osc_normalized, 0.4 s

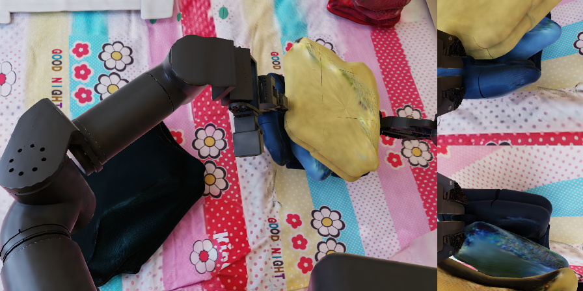R 475 -369 122, 38 59 -71, 10 74 66, 9. L 508 -79 152, 19 -53 -83, 10 85 -52, 10. Camera 140 197 899, 34 -18 -92, -7 -98 17

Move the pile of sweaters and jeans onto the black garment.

[-0.003, 0.019, 0.029, 0.000, 0.000, 0.000, 1.00, -0.005, 0.021, 0.028, 0.000, 0.000, 0.000, 1.00]
